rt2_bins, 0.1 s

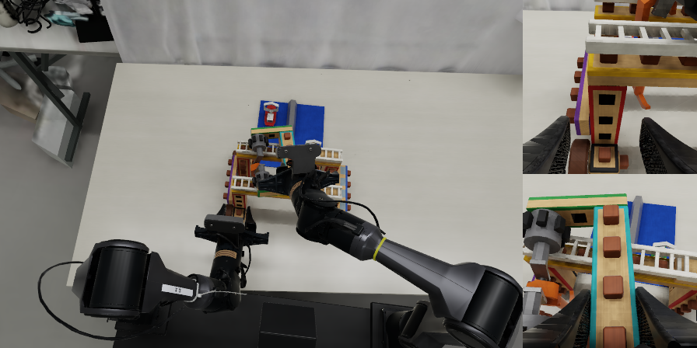R 294 -9 230, 69 17 -70, 22 -98 -2, 31. L 212 107 128, 90 1 -43, 1 -100 0, 51. Camera -38 35 950, 39 3 -92, 11 -99 2

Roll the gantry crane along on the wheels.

0 126 129 127 129 128 121 255 128 128 128 128 128 128 124
